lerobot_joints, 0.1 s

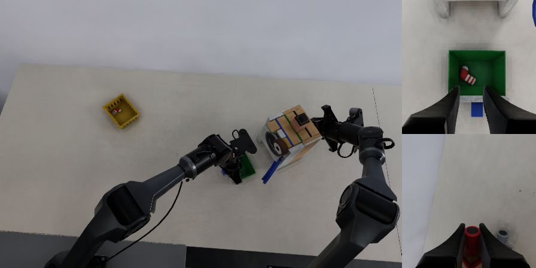R joints -24 128 -90 56 45 -4, 506 -407 81, 60 36 -71, -61 -37 -71, 17. L joints -47 135 -114 -6 53 18, 353 -129 72, 17 -31 -93, -90 -45 -1, 30. Camera 71 -36 966, 39 2 -92, 6 -100 0
{"right_j1.pos": -24.0, "right_j2.pos": 128.0, "right_j3.pos": -89.9, "right_j4.pos": 56.0, "right_j5.pos": 45.3, "right_j6.pos": -4.2, "right_grip.pos": 17, "left_j1.pos": -46.8, "left_j2.pos": 135.3, "left_j3.pos": -114.2, "left_j4.pos": -6.0, "left_j5.pos": 52.5, "left_j6.pos": 18.5, "left_grip.pos": 30}

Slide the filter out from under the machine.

{"right_j1.pos": -24.0, "right_j2.pos": 128.0, "right_j3.pos": -89.9, "right_j4.pos": 56.0, "right_j5.pos": 45.3, "right_j6.pos": -4.2, "right_grip.pos": 0, "left_j1.pos": -46.0, "left_j2.pos": 141.9, "left_j3.pos": -126.5, "left_j4.pos": -7.8, "left_j5.pos": 58.2, "left_j6.pos": 23.9, "left_grip.pos": 30}
